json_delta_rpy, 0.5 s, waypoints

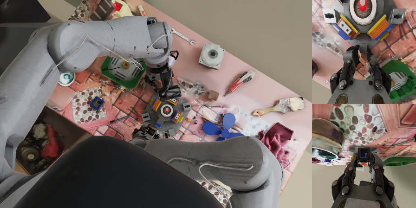R 238 50 65, 40 2 -92, -5 100 0, 38. L 390 115 23, -29 -32 -90, -74 67 0, 20. Camera 198 8 1078, 13 8 -99, 54 -84 0

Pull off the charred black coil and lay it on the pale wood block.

{"right": {"position": {"x": -1.2, "y": -0.1, "z": 14.2}, "rotation": {"roll": 0.0, "pitch": -0.2, "yaw": 0.4}, "grip": 0.00}, "left": {"position": {"x": 1.0, "y": 2.0, "z": -0.7}, "rotation": {"roll": 0.6, "pitch": -0.3, "yaw": 0.6}, "grip": 0.00}}
